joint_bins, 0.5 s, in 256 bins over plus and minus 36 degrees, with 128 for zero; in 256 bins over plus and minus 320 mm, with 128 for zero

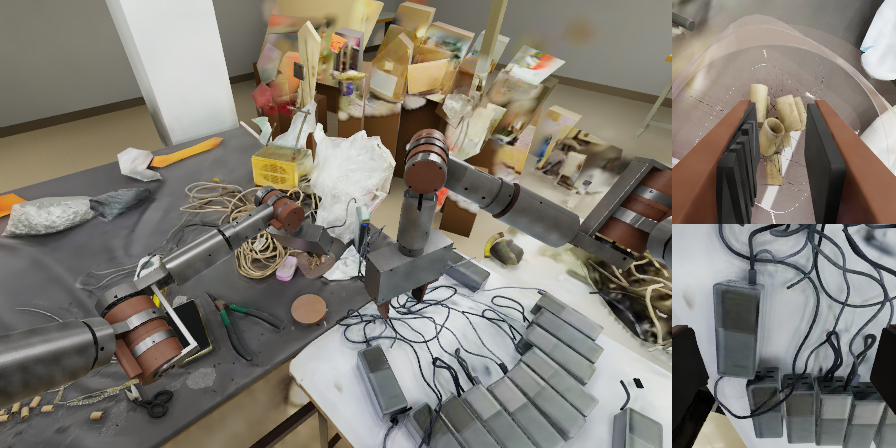R joints -19 77 32 -85 67 113 48, 520 -125 178, 0 0 -100, 44 -90 0, 72. L joints -140 -102 126 -47 -19 67 -23, 789 53 47, 33 -29 -90, -42 -90 14, 19. Torso joints 503. Base. Camera 152 0 691, 76 -1 -65, -2 -100 -1

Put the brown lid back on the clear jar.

128 128 128 128 128 128 128 255 129 129 128 123 128 132 127 57 128 128 128 128
